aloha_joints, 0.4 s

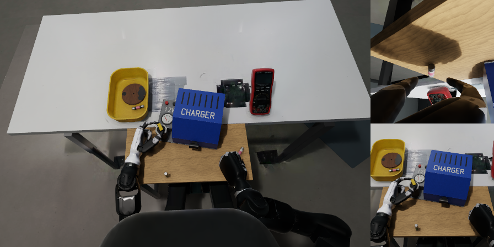R joints -25 -36 55 -36 -110 -2 58, 369 -163 32, 60 -43 -67, 58 81 0, 40, tips -6 82 170, -6 144 178, -16 96 119, -34 97 119, -51 98 109. L joints -16 2 7 1 8 7 -14, 483 110 81, 44 -90 7, 90 44 0, 33, tips -14 91 170, -15 148 177, 1 103 122, 22 107 121, 38 109 117. Camera 154 -11 853, 40 3 -91, -2 -100 -5
[-0.284, 0.029, 0.117, 0.016, 0.138, 0.130, -0.237, 0.34, -0.014, 0.091, 0.170, -0.015, 0.148, 0.177, 0.001, 0.103, 0.122, 0.022, 0.107, 0.121, 0.038, 0.109, 0.117, -0.438, -0.636, 0.957, -0.636, -1.917, -0.043, 1.014, 0.42, -0.006, 0.082, 0.170, -0.006, 0.144, 0.178, -0.016, 0.096, 0.119, -0.034, 0.097, 0.119, -0.051, 0.098, 0.109]

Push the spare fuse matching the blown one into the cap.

[-0.284, 0.029, 0.117, 0.017, 0.138, 0.129, -0.238, 0.12, -0.014, 0.093, 0.170, -0.015, 0.147, 0.177, 0.001, 0.103, 0.121, 0.022, 0.107, 0.121, 0.038, 0.109, 0.117, -0.434, -0.649, 0.943, -0.554, -1.900, -0.017, 0.933, 0.29, -0.006, 0.086, 0.169, -0.006, 0.140, 0.177, -0.016, 0.096, 0.119, -0.034, 0.097, 0.119, -0.051, 0.098, 0.109]
